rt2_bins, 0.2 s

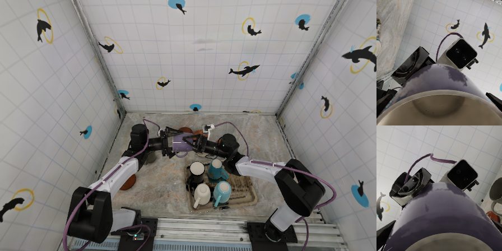R 296 80 277, 24 97 8, 40 -2 -92, 85. L 300 103 272, 26 -96 -10, 37 0 93, 86. Camera -124 46 864, 66 3 -75, 4 -100 -1

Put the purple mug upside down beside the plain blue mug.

0 123 127 126 129 129 135 139 128 128 128 128 128 128 136
